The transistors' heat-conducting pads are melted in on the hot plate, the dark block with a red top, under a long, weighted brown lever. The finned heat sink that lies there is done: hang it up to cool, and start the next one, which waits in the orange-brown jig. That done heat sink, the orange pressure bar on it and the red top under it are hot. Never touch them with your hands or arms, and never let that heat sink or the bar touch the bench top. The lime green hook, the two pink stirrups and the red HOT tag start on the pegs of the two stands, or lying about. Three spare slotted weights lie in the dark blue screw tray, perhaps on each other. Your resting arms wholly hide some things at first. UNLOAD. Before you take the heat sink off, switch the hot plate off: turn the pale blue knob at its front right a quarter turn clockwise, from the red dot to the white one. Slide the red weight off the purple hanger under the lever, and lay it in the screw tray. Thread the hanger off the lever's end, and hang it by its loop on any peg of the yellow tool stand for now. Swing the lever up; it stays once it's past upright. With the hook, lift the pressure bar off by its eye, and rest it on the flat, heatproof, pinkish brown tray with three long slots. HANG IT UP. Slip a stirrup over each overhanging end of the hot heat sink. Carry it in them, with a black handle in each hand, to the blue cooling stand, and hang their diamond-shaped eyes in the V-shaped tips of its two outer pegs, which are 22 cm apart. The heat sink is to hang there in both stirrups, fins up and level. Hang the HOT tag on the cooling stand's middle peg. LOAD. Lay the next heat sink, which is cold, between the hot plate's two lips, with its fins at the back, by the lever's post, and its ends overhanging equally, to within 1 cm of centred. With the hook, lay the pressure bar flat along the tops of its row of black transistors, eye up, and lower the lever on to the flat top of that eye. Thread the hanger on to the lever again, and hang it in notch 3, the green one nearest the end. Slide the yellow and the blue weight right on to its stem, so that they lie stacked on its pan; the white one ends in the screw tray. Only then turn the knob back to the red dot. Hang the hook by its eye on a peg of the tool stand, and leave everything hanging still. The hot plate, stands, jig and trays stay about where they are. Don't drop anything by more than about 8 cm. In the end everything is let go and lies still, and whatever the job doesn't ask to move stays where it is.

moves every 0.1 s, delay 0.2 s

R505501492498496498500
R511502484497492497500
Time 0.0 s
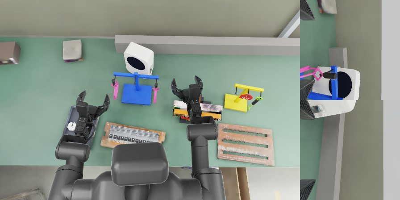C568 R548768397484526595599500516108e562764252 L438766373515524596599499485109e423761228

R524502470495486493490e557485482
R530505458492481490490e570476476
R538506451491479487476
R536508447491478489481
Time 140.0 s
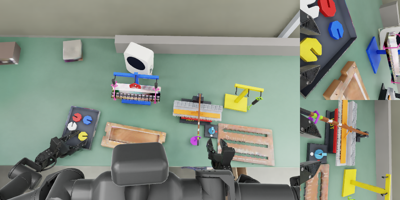C568 R587783314504557582600500495047e626682247 L414814326561548564572501431059e371719233

L500500500500500500460
L500500500500500500460
L500500500500500500460
L500491500
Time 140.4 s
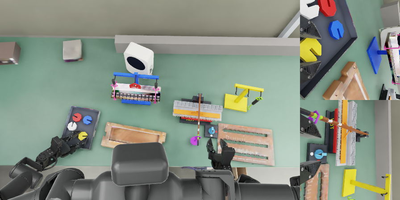C568 R587783314504557582600500495047e626682247 L414814326560548564572500431048e371719233

L500483500
L501478501
L501478499
L502487498
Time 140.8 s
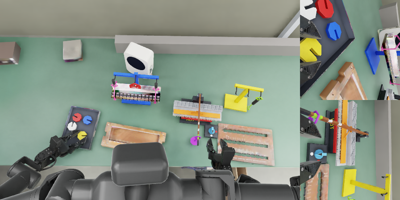C568 R587783314504557582600500495047e626682247 L414809326560548564573500432048e368714235

L502497498
hold
hold
hold
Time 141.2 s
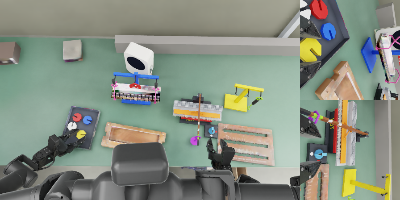C568 R587783314504557582600500495047e626682247 L414806326560548563572500431048e366708239

L508493500500503500490
L515486499500506500490
L529481499500509499490
L538484497500510499490
L552486495500511499490
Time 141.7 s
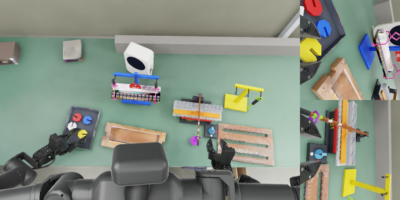C568 R587783314504557582600500495047e626682247 L418803326563549560569501427048e365704243

L560487497500510500490e499490530
L568487498500511499490e504484562
L570491496500511499490
L571496493499511499490
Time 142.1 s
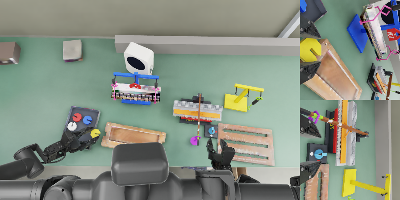C568 R587783314504557582600500495047e626682247 L439797326571548552559501419048e364700255

L570498493499509499490
L570499495500509499490
L570500495499509499490
L570501496499508499490
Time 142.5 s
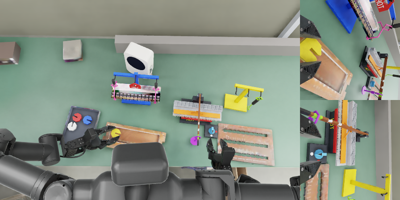C568 R587783314504557582600500495047e626682247 L466796325577548542548501412048e371698281

L570502496500508499490
L570503496500508499490
L569505498500508499490e542522532
L569506499500507499490e544523527
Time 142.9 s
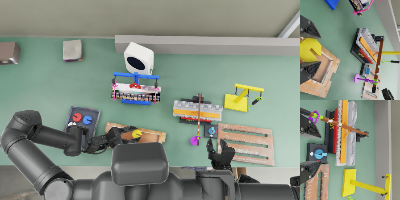C568 R587783314504557582600500495047e626682247 L494797325581548533538500408048e386704300

L568506500500507499490
L568507500501507499490
L568508501501506499490
L567510501500506499490
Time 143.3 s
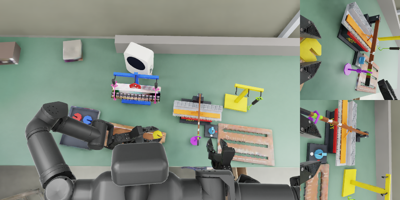C568 R587783314504557582600500495047e626682247 L521800325584548525529500404048e405712312

L566510501500507499490
L557510502501506500490
L550509502501504500490e534524494
L534506503500503500490e519523491
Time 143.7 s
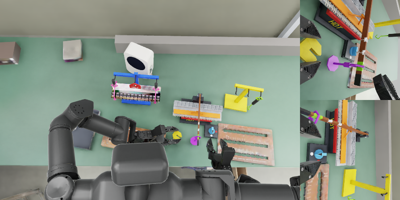C568 R587783314504557582600500495047e626682247 L547804325586548517519500402048e425720317

L524503502
L512501502
L505499499
hold
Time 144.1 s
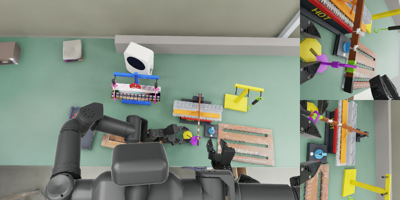C568 R587783314504557582600500495047e626682247 L559807326587548514516501401048e434727315

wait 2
L506499497
L511499493
L514499491
L512500492e502513492
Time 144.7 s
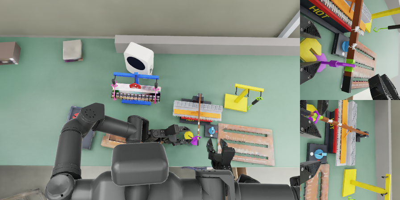C568 R587783314504557582600500495047e626682247 L561807325587548514516500401048e435728315

L511500493e500515491
L511499493
L511499492
L512499492
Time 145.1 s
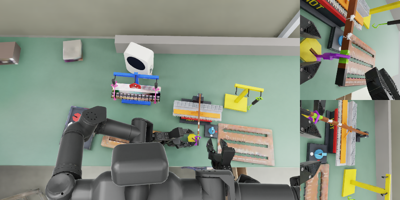C568 R587783314504557582600500495047e626682247 L565807322587548514516500401048e437731312

L508502494e501512491
L504504498e497514490
L500504500499499499514
L500501501500500499513
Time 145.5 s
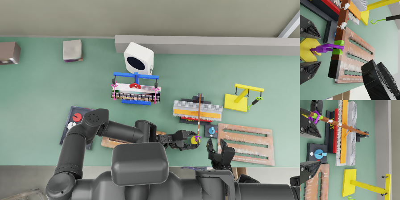C568 R587783314504557582600500495047e626682247 L569808319587548514515501401048e439734311

L500499501500500500511
L499501501500500500505
Le498504497
hold
